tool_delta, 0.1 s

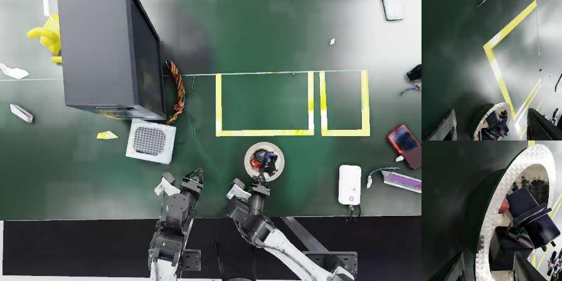R 164 908 -131, 25 65 72, 21 -76 62, 39. L -66 792 -102, 29 68 67, 27 -73 63, 55. Camera 962, -2 100 2, 100 2 0

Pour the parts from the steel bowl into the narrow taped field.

R500496512503501496497 L500500500500500500501
